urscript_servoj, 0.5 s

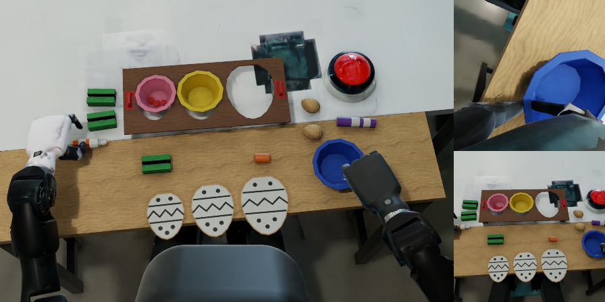R joints -12 -44 20 -23 -57 3 29, 419 -256 39, 24 15 -96, 79 54 28, 6, tips -29 109 168, -34 137 179, -33 98 111, -53 109 113, -68 107 107. L joints -26 24 12 8 63 -7 -34, 511 314 48, 2 -26 -97, 100 4 1, 41, tips -26 124 119, -20 194 119, -5 129 78, 15 132 75, 29 136 74. Camera 20 3 1215, 37 0 -93, 0 -100 0
servoj([-0.2152, -0.7739, 0.3519, -0.3947, -1.0002, 0.0505, 0.4992]) # right
rq_move(235) # right
set_thumb([-0.029, 0.109, 0.168]) # right
set_index([-0.034, 0.137, 0.179]) # right
set_middle([-0.033, 0.098, 0.111]) # right
set_ring([-0.053, 0.109, 0.113]) # right
set_little([-0.068, 0.107, 0.107]) # right
servoj([-0.4551, 0.4103, 0.2179, 0.1382, 1.1055, -0.1158, -0.5888]) # left
rq_move(79) # left
set_thumb([-0.026, 0.124, 0.119]) # left
set_index([-0.020, 0.194, 0.119]) # left
set_middle([-0.005, 0.129, 0.078]) # left
set_ring([0.015, 0.132, 0.075]) # left
set_little([0.029, 0.136, 0.074]) # left

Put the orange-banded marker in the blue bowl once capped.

servoj([-0.2810, -0.8284, 0.2985, -0.5158, -0.9120, 0.1007, 0.6612]) # right
rq_move(255) # right
servoj([-0.4333, 0.3932, 0.1924, 0.2100, 1.1314, -0.1299, -0.4883]) # left
rq_move(61) # left
set_thumb([-0.026, 0.125, 0.119]) # left
set_index([-0.020, 0.193, 0.119]) # left
